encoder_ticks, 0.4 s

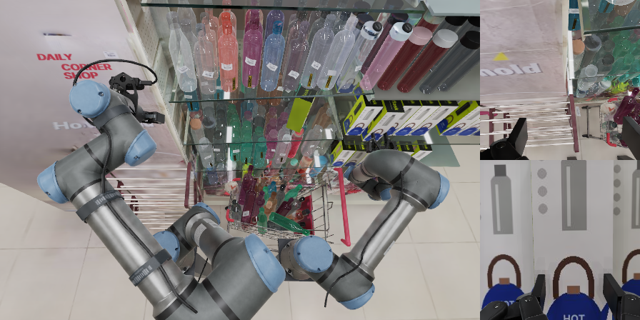R joints -130 -160 -91 82 129 6, 570 -679 83, 99 0 15, 0 -100 0, 56. L joints -46 -54 -111 -84 71 41, 375 310 422, 48 0 -88, -2 -100 -1, 88. Camera -105 3 1081, 46 0 -89, 2 -100 1
571,225,1018,2982,3518,2120,56,1530,1436,784,1094,2852,2516,88

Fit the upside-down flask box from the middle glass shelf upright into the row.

581,222,1034,2968,3509,2118,46,1530,1436,784,1094,2852,2516,88
